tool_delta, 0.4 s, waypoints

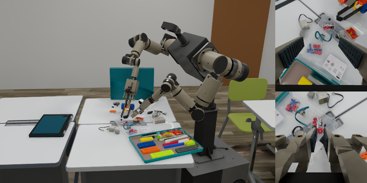R -73 722 1693, -24 87 -44, -87 1 49, 14. L -8 708 1519, -53 73 44, 64 0 77, 67. Camera 833, 0 34 94, 100 0 0

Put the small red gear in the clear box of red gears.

R502489533501510498497 L500500500500500500499
